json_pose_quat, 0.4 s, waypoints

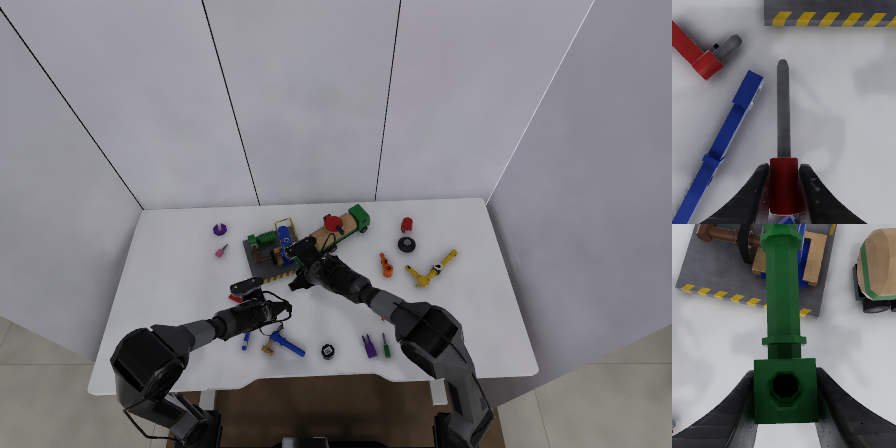R 363 61 140, 43 31 -85, 59 -81 0, 28. L 274 179 69, 37 6 -93, 35 -93 8, 15. Camera -105 -28 1071, 56 1 -83, 2 -100 -1
{"right": {"position": [0.363, 0.061, 0.140], "rotation": [0.084, -0.914, -0.297, -0.261], "gripper": 0.028}, "left": {"position": [0.274, 0.179, 0.069], "rotation": [0.006, 0.965, 0.181, 0.192], "gripper": 0.015}}

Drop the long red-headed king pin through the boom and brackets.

{"right": {"gripper": 0.000}, "left": {"position": [0.256, 0.193, 0.120], "rotation": [0.125, 0.919, 0.363, 0.087], "gripper": 0.000}}
